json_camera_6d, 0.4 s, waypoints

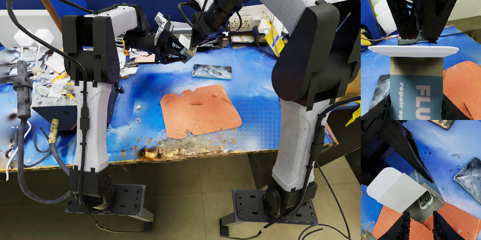R 49 -241 568, -43 28 86, 78 -35 51, 24. L 13 -224 620, 97 25 7, -20 88 -44, 37. Camera 562, -3 -53 -85
{"right": {"position": [0.049, -0.241, 0.568], "rotation": [-0.445, -0.893, 0.064, 0.784, -0.355, 0.509], "gripper": 0.024}, "left": {"position": [0.013, -0.224, 0.620], "rotation": [0.173, -0.406, -0.897, -0.197, 0.878, -0.436], "gripper": 0.037}}

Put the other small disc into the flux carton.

{"right": {"position": [0.064, -0.202, 0.527], "rotation": [-0.504, -0.863, 0.016, 0.751, -0.430, 0.501], "gripper": 0.038}, "left": {"position": [0.013, -0.224, 0.620], "rotation": [0.172, -0.406, -0.898, -0.196, 0.879, -0.435], "gripper": 0.034}}
